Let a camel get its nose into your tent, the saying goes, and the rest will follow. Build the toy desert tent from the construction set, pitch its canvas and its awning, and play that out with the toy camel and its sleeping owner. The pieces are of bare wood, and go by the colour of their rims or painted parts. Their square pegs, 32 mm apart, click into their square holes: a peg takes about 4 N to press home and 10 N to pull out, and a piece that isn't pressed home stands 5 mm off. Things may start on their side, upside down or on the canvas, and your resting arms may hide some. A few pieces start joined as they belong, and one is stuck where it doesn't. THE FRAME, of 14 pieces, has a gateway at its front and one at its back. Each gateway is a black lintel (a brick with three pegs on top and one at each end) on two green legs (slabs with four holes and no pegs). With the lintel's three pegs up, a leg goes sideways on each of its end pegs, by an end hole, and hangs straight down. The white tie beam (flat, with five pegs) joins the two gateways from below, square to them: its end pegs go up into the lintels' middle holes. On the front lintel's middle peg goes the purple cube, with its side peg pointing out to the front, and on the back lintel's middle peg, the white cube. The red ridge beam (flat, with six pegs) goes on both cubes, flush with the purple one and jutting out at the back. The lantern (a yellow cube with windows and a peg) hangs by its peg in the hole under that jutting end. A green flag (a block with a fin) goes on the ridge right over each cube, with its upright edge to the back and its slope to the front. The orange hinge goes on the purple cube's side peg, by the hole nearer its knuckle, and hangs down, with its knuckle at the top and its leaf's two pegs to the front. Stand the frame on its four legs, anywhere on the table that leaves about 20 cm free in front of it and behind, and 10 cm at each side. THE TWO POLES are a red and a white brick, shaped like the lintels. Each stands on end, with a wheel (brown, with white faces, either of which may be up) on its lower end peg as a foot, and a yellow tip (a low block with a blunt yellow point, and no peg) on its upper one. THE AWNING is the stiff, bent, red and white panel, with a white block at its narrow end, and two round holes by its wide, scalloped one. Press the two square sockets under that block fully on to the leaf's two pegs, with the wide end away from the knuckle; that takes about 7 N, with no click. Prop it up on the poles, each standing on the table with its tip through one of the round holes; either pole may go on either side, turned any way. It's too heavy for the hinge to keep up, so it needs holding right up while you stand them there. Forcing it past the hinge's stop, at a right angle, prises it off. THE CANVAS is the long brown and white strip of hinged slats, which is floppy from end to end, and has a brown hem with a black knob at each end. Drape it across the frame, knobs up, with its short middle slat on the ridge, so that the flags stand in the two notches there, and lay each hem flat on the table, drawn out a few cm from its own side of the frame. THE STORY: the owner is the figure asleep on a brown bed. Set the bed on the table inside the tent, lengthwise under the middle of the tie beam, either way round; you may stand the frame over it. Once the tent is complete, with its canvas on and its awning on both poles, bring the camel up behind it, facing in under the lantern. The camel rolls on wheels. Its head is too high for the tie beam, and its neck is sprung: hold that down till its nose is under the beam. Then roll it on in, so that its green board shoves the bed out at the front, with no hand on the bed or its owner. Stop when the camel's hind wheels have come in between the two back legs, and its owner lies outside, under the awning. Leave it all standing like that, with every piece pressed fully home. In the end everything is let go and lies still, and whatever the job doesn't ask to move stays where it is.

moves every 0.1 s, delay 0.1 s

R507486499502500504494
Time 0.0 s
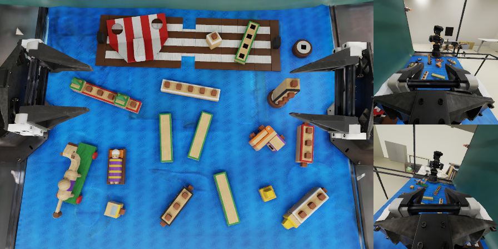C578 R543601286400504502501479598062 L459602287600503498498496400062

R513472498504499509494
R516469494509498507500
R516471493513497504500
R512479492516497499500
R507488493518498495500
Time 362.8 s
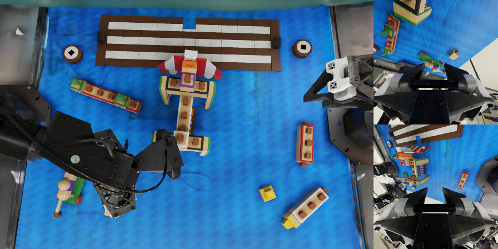C578 R558614287454589498589546495045 L457643251466594500528509404056

R498501501 L502512474498520510500
R498501501 L502512474497520510500
R498501501 L502512472497520509500
R498502501500500499500 L502511473496520509500
R498503501 L501508475496519508500
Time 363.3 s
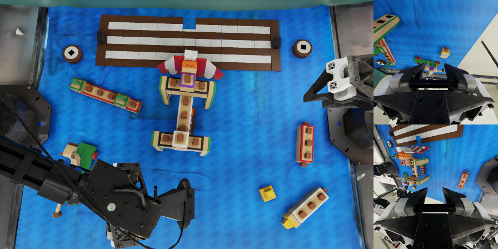C578 R558614287454589498589546495045 L460650238456589506496505400056

R498503502 L499504483498513506500
R498504502501500498500 L498504488498510504500
R498504502 L498505491498508503500
R498504502 L497506492499508503500
R498503501 L496503495500506503500
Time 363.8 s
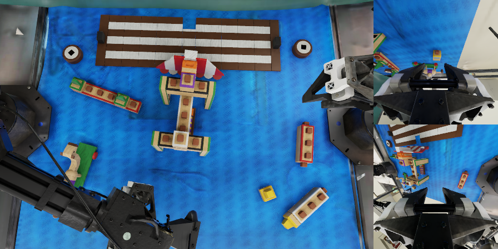C578 R557615287455589498589545495045 L461654232452587509480499402056

R498503501 L495503498500503502500
R498502501 L495503501
R499502501 L494505502
R499502501 L493506503
R499502501 L491507504501502503500
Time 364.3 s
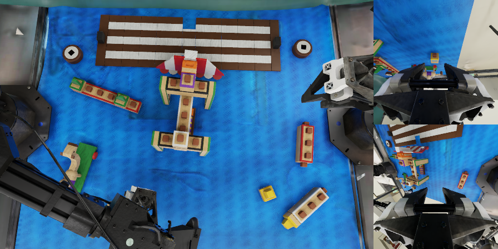C578 R557615287455589498589545495045 L462656230453588509479498402056

R499502501 L491505504501502503500
R499502501 L491503504502502503500
R499502501 L492501504502501502500
R499501501 L492500504502501502500
R499501501 L492499504502501503500
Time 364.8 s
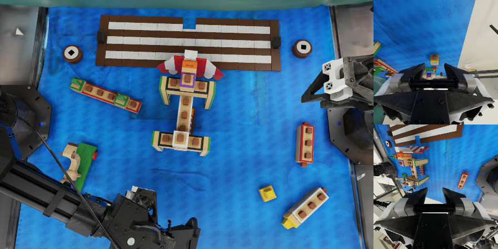C578 R557615287455589498589545495045 L461658230453588509478498403056

L492499504502501503500
L492498504502501502500
L492498504
L493499505
L492498504
L492498504
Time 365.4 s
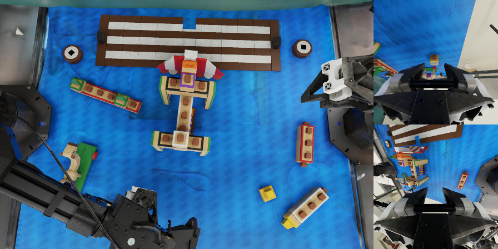C578 R557615287456590498590544495045 L461658230453588509478498403056

L492498504
L492498505502501503500
L492498505502501503500
L488506505502501502500
L484512506
L484511506502501503500
L485509505501501503500
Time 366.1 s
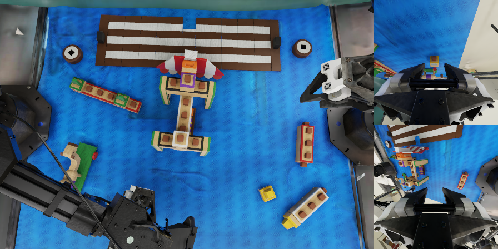C578 R557616287456590498590544495045 L459662231452587509478498403056

L487508506
L486509506
L487506506
L488504505502501502500
L488503505502501502500
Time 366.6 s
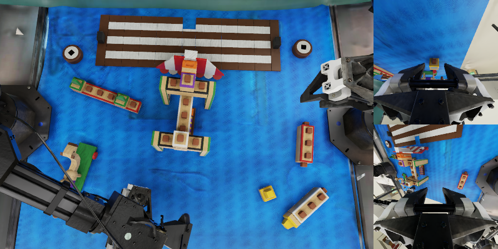C578 R557616287456590498590544495045 L457665231452587509478498402056

L488504505502502502500
L488505506
L488504506
L490501505
L491499505
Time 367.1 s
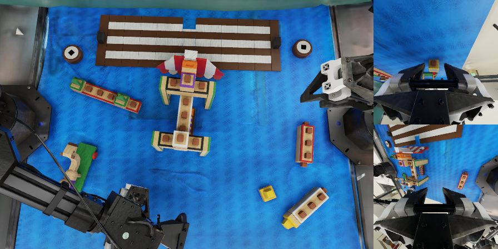C578 R557616287456590498590544495045 L456668231452587509478498403056

L491499505
L492499505
L492498505
L492498505
L492498505
L492499505501501503500
L492498505
L491498505
L492498506
L492499506502501502500
L492499506
L492498505
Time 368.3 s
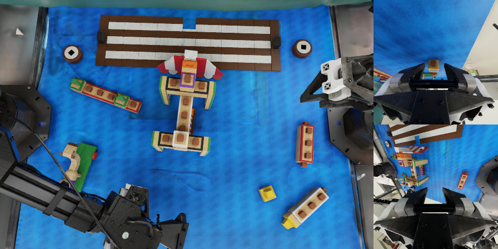C578 R557616287456590498590544495045 L456668231452587509477497403056

L492498505502501502500
L492497506502501502500
L489497507502501503500
L486497508502501503500
L487496508
L490494506
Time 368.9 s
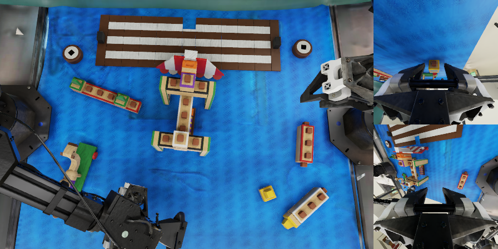C578 R557616287456590498590544495045 L454669232451587510477498403056

L492493505
L493493505
L493493505
L493492504
L493492504
L493493504
L494492504
L493493504
L494493504
L494492504
L494492504
L494492504
L493493504
L494492504
L494490503
L495488503
L495488503
L495489503
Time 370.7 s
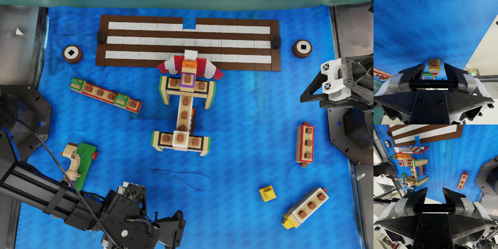C578 R557616287456590498590544495045 L453669233450586510477499403056

L496490502
L496490502
L496490502
L496490502
L496490502
L496490503
L496493502
L497497502
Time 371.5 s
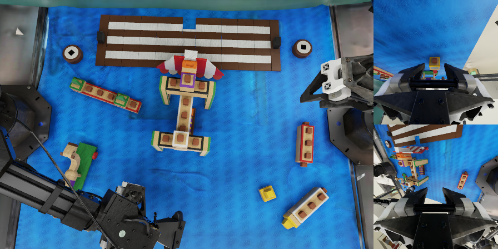C578 R557616287456590498590544495045 L453666233451586510477498403056

L496498502
L496499503
L496498502
L496498502
L496498502
L496499503
L496499502
L497499502
L497499502
L497500502
L499502501
L500505500
L502505500
L501505500
L501505500
L501505500
L501505500
L501504500
L501504500
L500504500
L500504500
L501504500
L500504500
L500504500
L500504500
L500504500
L501504500
L501504500
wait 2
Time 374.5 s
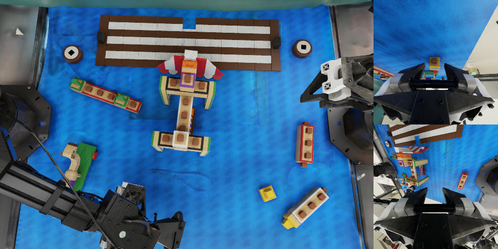C578 R557616287456590498590544495045 L454667233450586511477499403056

hold
hold
hold
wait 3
L499500500500500500460
L499500500500500500460
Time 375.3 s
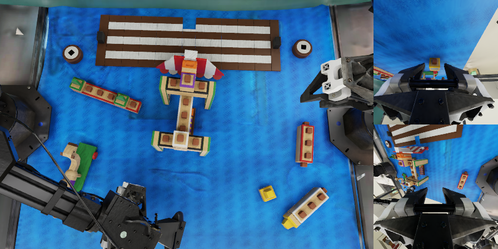C578 R557616287456590498590544495045 L454667233450586511477499403043

L499500500500500500460
L499500500500500500470
L499500500500500500471
L499500500500500500471
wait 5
L501486499499500499490
L501472499499500498490
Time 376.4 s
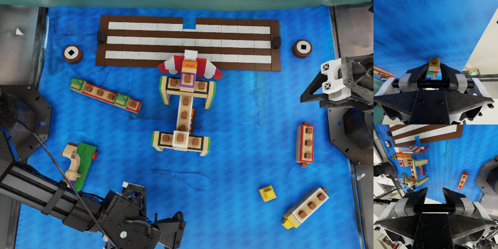C578 R557616287456590498590544495045 L453667233450586511477499403031

L502466499500499497490
L503466499501499495490
L504476500506497491490
L506483500509496488490
L506490501512495485490
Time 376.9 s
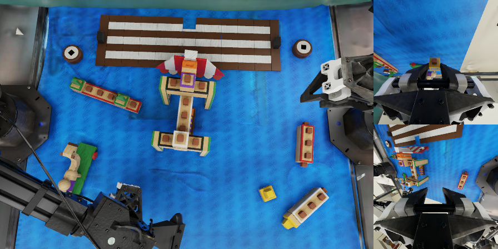C578 R557616287456590498590544495045 L454658233456588516480508402031

L506494502513495484490
L506496503513494483490
L506496504513494482490
L506496504512495482490
L506496504511495481490
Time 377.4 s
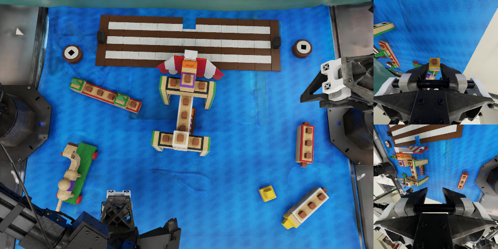C578 R557616287456590498590544495045 L457658233476592531493531405031

L506496504510495481490
L507496505510495480490
L507496505509495480490
L507496505509496479490
L507496505508496479490
